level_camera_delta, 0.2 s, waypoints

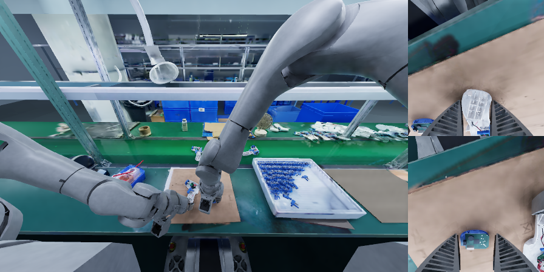R 39 587 322, 6 97 24, -96 -1 29, 52. L -78 592 304, 24 86 45, -91 3 42, 41. Base. Camera 617, 0 55 84, 100 0 0

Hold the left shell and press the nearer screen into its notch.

R502507498500500500501 L500500500500500500494 B500500500
